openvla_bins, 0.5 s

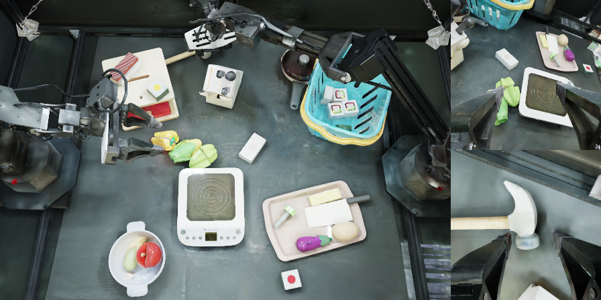R -49 -274 1050, -24 9 97, 92 -31 26, 44. L -140 -26 778, 92 11 37, 17 75 -64, 60. Camera 895, 1 -37 -93

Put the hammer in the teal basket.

126 134 131 128 128 128 185 128 128 128 128 128 128 255
